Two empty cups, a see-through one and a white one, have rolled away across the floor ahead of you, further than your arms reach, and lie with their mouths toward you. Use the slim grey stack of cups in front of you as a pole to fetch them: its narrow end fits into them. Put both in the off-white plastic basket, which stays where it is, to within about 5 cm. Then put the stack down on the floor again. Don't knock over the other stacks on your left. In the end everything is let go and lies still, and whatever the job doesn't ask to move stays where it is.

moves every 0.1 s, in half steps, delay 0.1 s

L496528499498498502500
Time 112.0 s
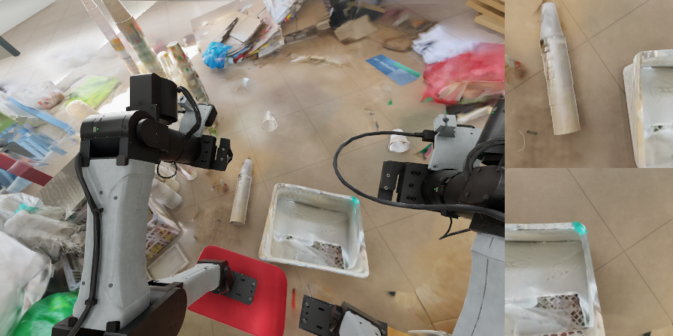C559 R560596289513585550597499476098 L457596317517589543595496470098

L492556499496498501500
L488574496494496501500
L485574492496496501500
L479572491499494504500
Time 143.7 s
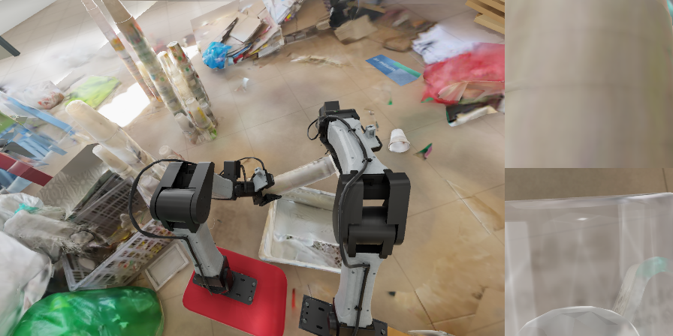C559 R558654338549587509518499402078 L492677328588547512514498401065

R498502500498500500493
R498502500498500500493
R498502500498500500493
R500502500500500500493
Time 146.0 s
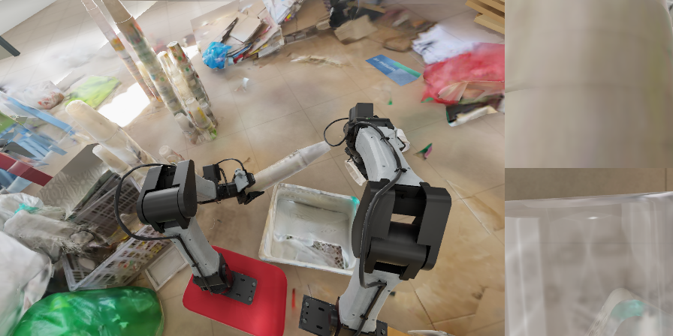C559 R569654331540590518541500409072 L474678335582546532534505406065

R440518444494442513500 L463524547476444513490
R438520444492442513500 L462524549476444513490
R435518448492442513500 L462522553478442513490
R435518448494442513500 L461522555480442513490
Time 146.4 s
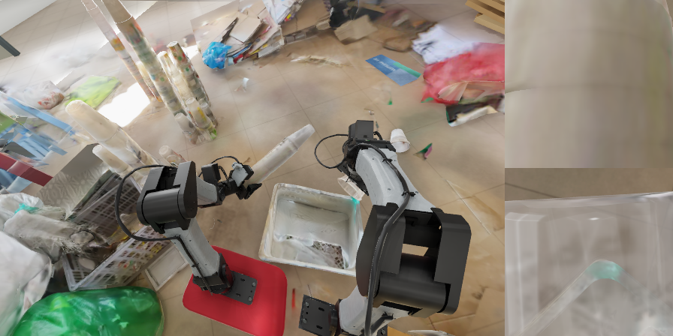C559 R561658321529593522563499422072 L470678342572551547555499417065

R435520448494442511500 L457520556482440513490
R435520448494442511500 L455524558484440514490
R435520448492442511500 L452524562488440514490
R435520448492442511500 L452542562487440516490
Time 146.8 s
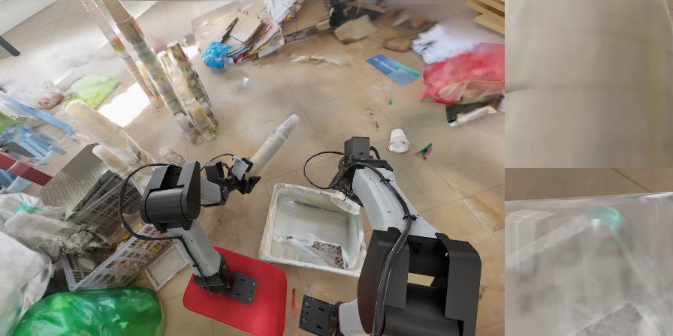C559 R552662311518596523581499442072 L468679347558557558573495432065

R435522448494442511500 L452562564487438516490
R440528453495446509500 L456590554485444516490
R444536455495450509500 L456606538485448516490
R451538462495456507500 L459602530487454516490
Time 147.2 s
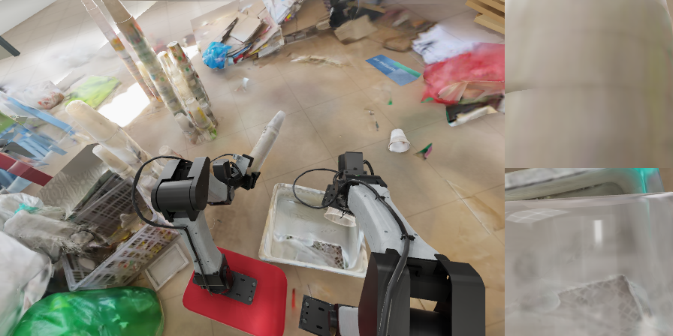C559 R544666303509597522593500464072 L467689353544562565586493449065

R459552466497464508500 L462598525489460517490
R466566473499472506500 L464592523494464515490
R468580469495476505500 L465594519496468516490
R474562472493482505500 L468572513496474516490
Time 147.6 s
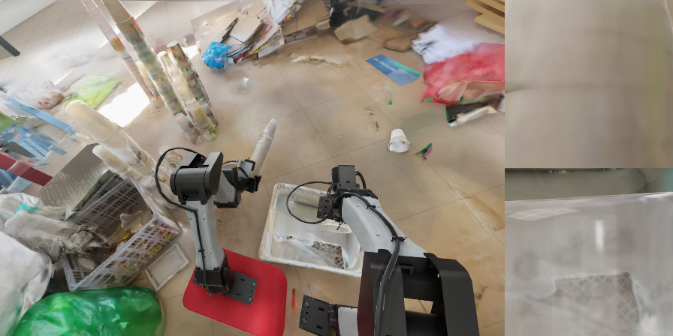C559 R540675300505597523597500478072 L466702354535566567591492459065

R480572471491488507500 L468572511496474516490
R485578482495492505500 L471572518498474516490
R485596476491494507500 L471586516496472516490
R484574469489494506500 L471572508496476516490
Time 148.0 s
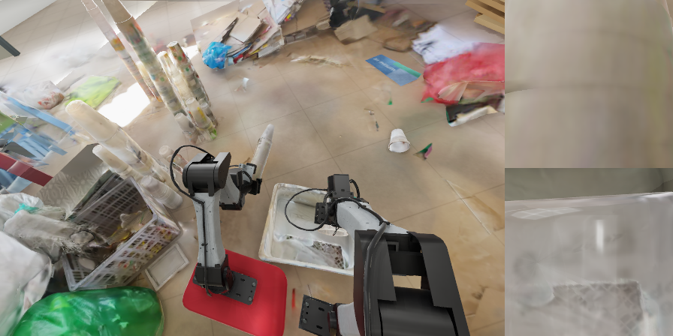C559 R539686299504597522598500481072 L466712354531568566593492465065

R486572472491494507500 L469560507498478516490
R487576480495496505500 L468552511500480516490
R486594474493496505500 L470556512500482516490
R485572467491496505500 L471548506500484516490
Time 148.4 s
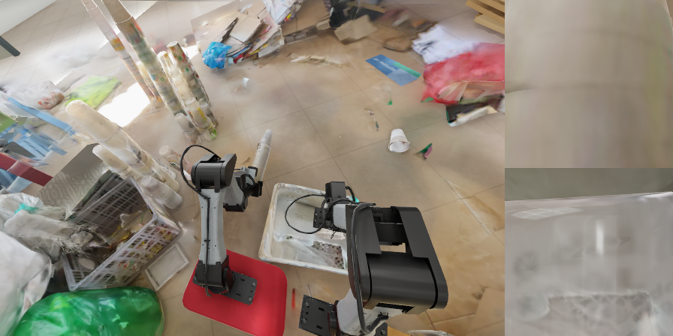C559 R539698299504598521598500482072 L466719354528570566595492469065

R485570467491496505500 L471548504500486516490
R487576478495496505500 L473546506500486514490
R488586472493496505500 L473548508500486514490
R487566468491496507500 L471542504500486514490
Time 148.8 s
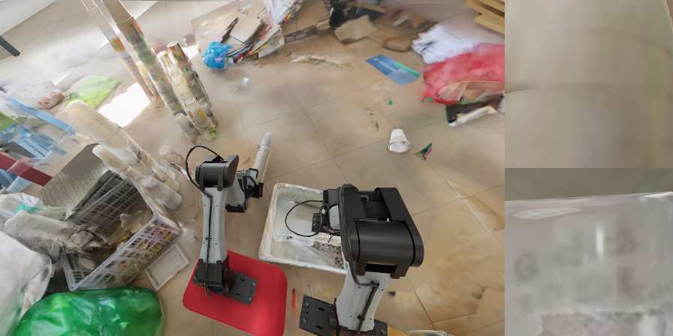C559 R538710297503598520598500482072 L466724354527571565595492470065

R487554476493498505500 L473544504500488516490
R488548484497498506500 L473546504500488516490
R490546486497498506500 L473548504500488516490
R489534492 L471542502500488516490
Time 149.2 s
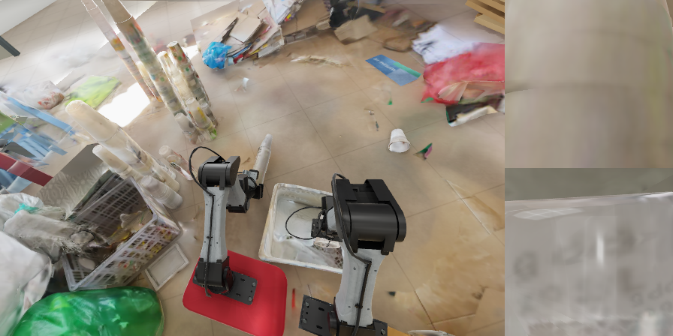C559 R538718294503599517598500482072 L466728355527572564595491470065

R490526501 L471534502502488516490
R491524505 L473524504502488516490
R491524503 L473522504502488516490
R490522499 L471522502502488516490
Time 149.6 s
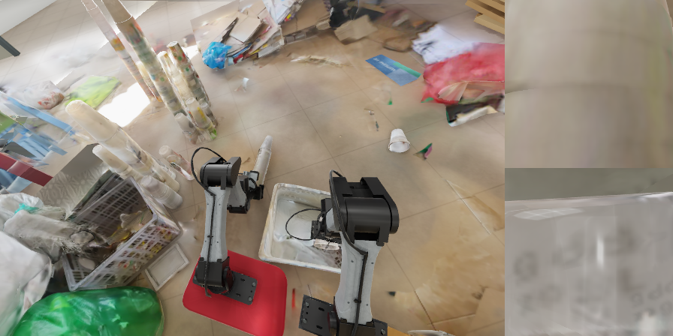C559 R538722294503599517598500482072 L466729355527572564595491470065

R490522499 L471522502502488516490
R490522501 L474518500500488514490
R490520499 L478512501500492512490
R490514499 L483504504503494509490
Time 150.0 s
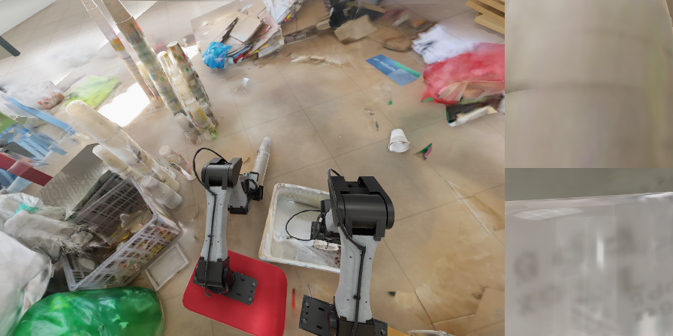C559 R538725294503599517598500482072 L464732354521573565596495474065

R490508499 L490502502501496506490
R492506501 L494502501
R491506503
R491504503
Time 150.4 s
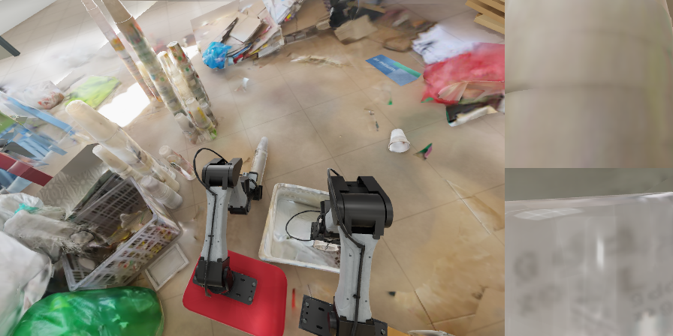C559 R538725294503599516598500482072 L462732355518573566597498475065

R490506501
R492504499
R494504497
R496502497
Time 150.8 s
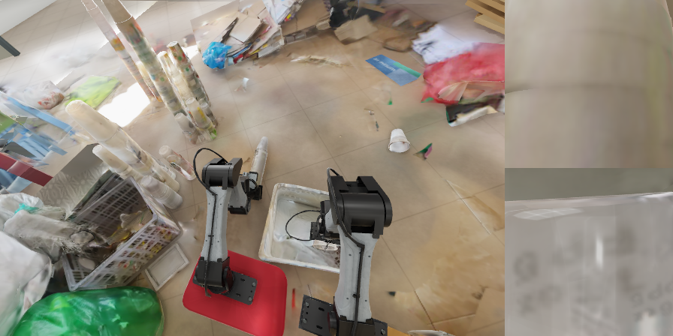C559 R537726294501599517598502482072 L462732355518573566597498475065

hold
hold
hold
hold
R500500498500498498516 L500500500500500500534
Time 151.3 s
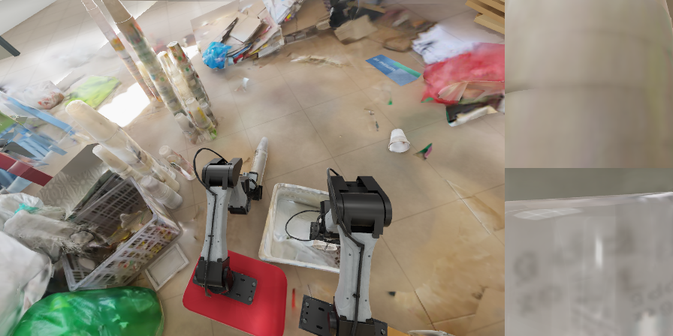C559 R537726294500598517598503483072 L462732355518573566597498475065

R500500498500500498516 L500500500500500500534
R499500494498500500508 L500500498500500500526
R501500494
R501500494 L501500496
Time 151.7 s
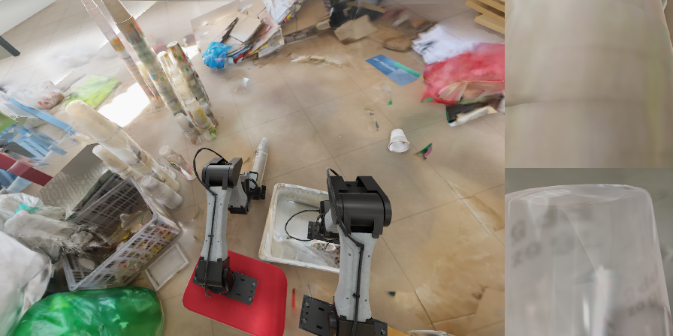C559 R537726295500598518599503483087 L462732355518573566597498475098

R501500494 L499500496
R501500494 L499474494498500500500
R501500494 L497448491494500501500
R501472496 L497406491490500502500
R501442496 L499364508494500501500
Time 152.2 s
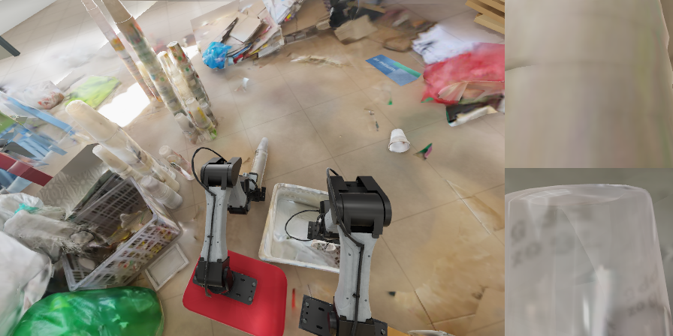C559 R536726293500599516599502483087 L462728351518578560597497475098

R501396510 L496346514498500502500
R503362533512500498500 L493350507498498502500
R504348539516500498500 L483360493495496503500
R503350531514500498500 L476364486493496503500
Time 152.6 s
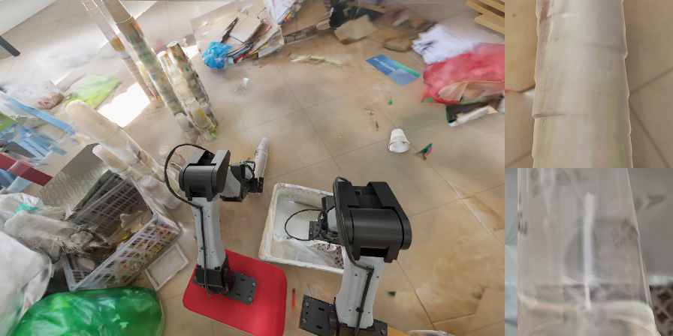C559 R536707291500599512599502483087 L462704352517581555597497475098

R500352526512500498500 L468366485496494501500
R500352528514500498500 L457366488500490502500
R481358558521500497500 L446372484500488502500
R462364579525502496500 L442372483500488502500
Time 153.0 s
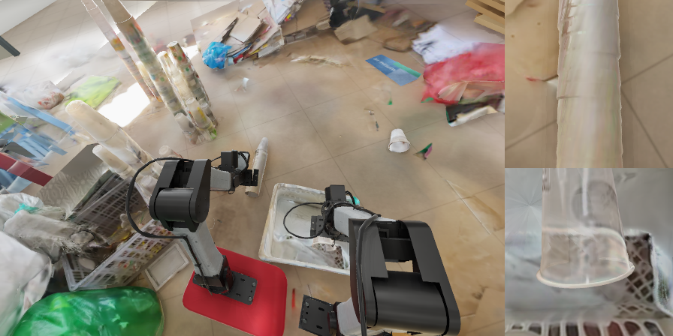C559 R535685290500599511599502485087 L458683348515585550597496478098

R445406585525504496500 L446382494502488502500
R439440582525508496500 L454388509508490501500
R438464574521510495500 L458396510508492501500
R459476555515512496500 L467424507506492501500
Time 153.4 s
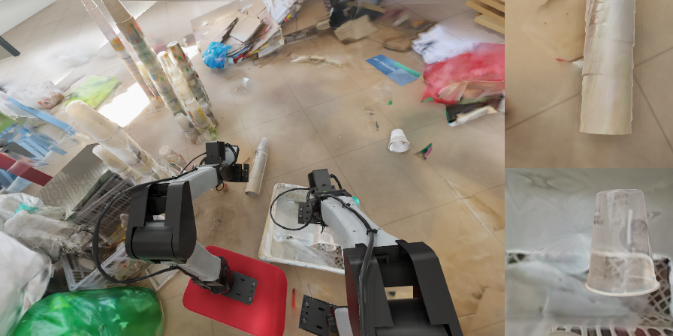C559 R523675300499598520599503489087 L452668344511587547598496483098

R461486555513512494505 L467422507508492501500
R454488562515512494505 L465418503504492501500
R438488574519510495500 L457404502506490501500
R456486564519510497500 L466416511510492501500
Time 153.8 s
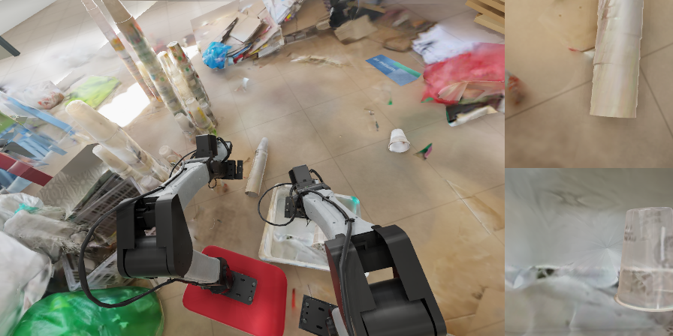C559 R514676306501598522599502488091 L448658342509589545599497487098

R456484564517510496500 L467416507508494501500
R451484568517510494500 L466418497504494501500
R436486575519508495500 L460404498506492501500
R453486560517510496500 L467416505510494499500
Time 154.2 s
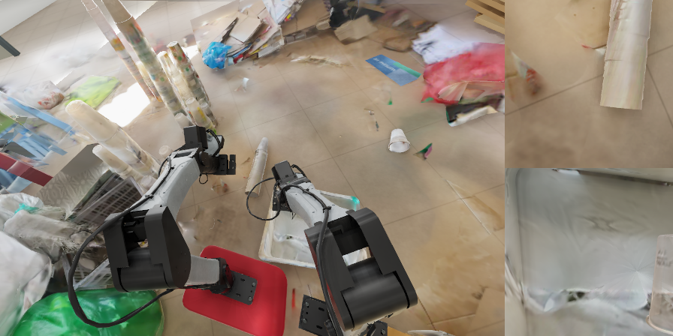C559 R506676312502597525599501487091 L444650341508590544599497489098

R454486562519510497500 L469416503508494499500
R447484569521510497500 L469418493502492498500
R434486577521508497500 L464406495504492499500
R450484561519508497500 L471418502510494499500
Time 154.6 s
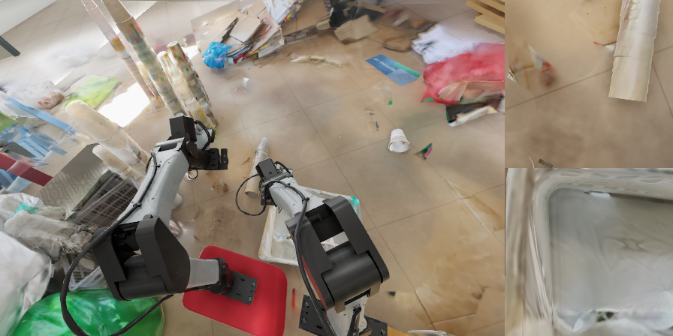C559 R495677320503595530599501487091 L439638340505591542600497493098

R452484562519510497505 L470418500510494499500
R448484565519510497505 L469416489504494499500
R434486573519508497500 L465404491504492499500
R451488555515508496500 L472422498506496499500
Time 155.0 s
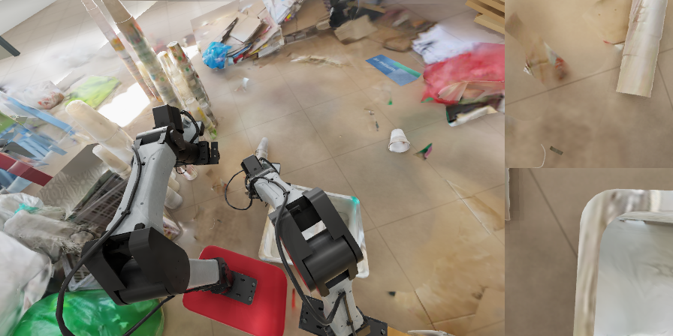C559 R485678328504593536599501487096 L435626338503591542600498497098

R452492553517508496500 L484454502506498499500
R447494559517508496500 L492482501
R436496565519508497500 L494490499
R452494551515508496500 L494490499
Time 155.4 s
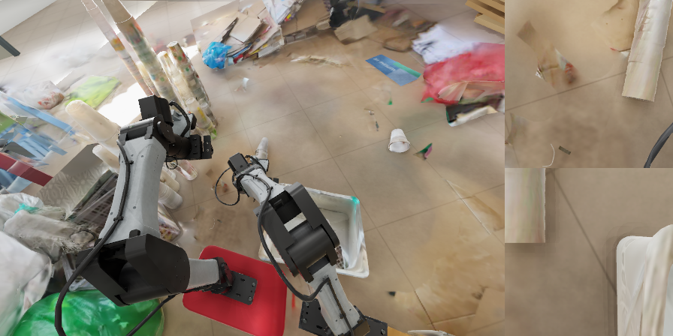C559 R476679335505592540599500486096 L434622338502590544600499497098

R457510544515508496500 L494490499
R457524544517508496500 L494490499
R451538543517508496500 L498492502
R460528537514508498500 L500494502
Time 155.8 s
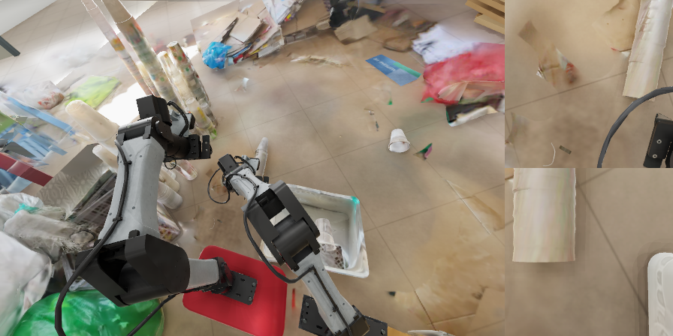C559 R468686338507590542599499486096 L433621338503590544600498498098

R469520534516508498500
R477512535518508501500
R479514533516506500500
R482514526512506500500
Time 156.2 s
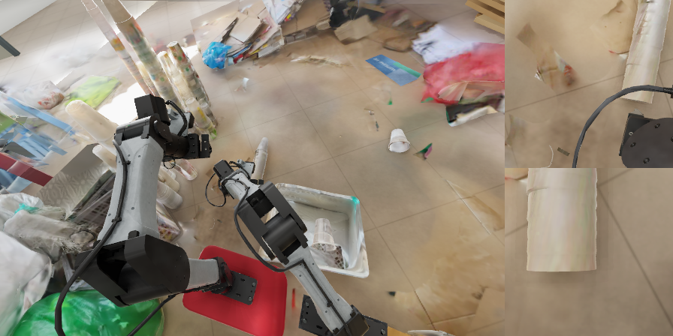C559 R464692340508589545599499485096 L433621338503589545600497497098

R482510526512506500500
R482504526514506500500
R482498528514506500500
R486498526512506500500
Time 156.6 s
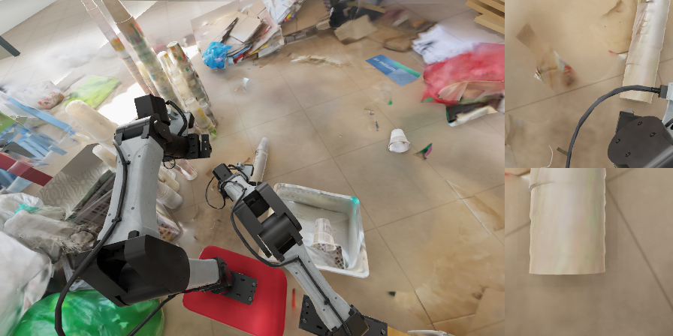C559 R463696340509589545599498485096 L433621338504589545600497497098

R486498526512506500500
R486500524512504502500
R486496524512504502500
R491490523512504502500
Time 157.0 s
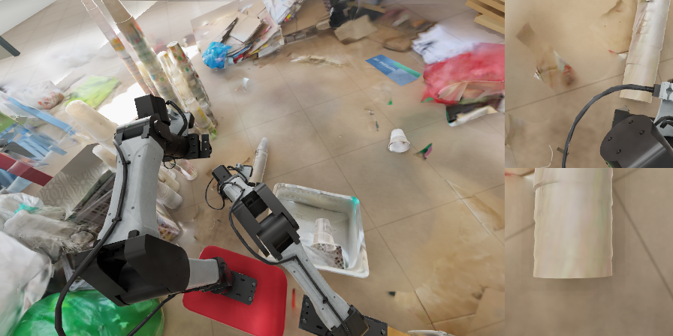C559 R461699341509588546599498485096 L433621338504590544600497497098

R493488521510504499500
R493486521510504499500
R493486521510506499500
R493486519510504499500
